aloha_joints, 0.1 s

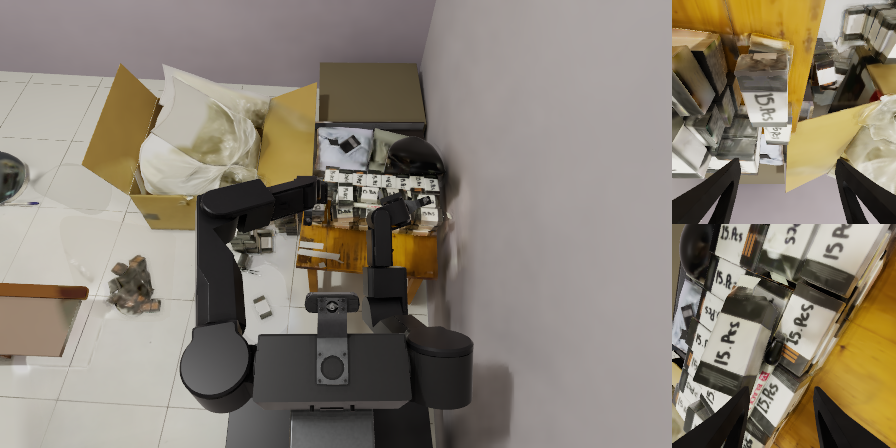R joints -34 -9 1 -84 1 -72 74, 540 -209 151, 54 -12 -83, -81 -33 -48, 46. L joints 82 -11 -107 66 -63 -50 33, 604 61 140, 41 0 -91, 2 100 0, 69. Camera -142 7 1247, 50 -2 -86, -1 -100 2
[1.427, -0.191, -1.873, 1.154, -1.103, -0.881, 0.574, 0.69, -0.586, -0.161, 0.011, -1.466, 0.012, -1.252, 1.288, 0.46]

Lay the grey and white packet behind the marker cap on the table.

[1.427, -0.191, -1.873, 1.154, -1.103, -0.881, 0.574, 0.70, -0.711, -0.142, 0.009, -1.299, 0.082, -1.283, 1.386, 0.74]
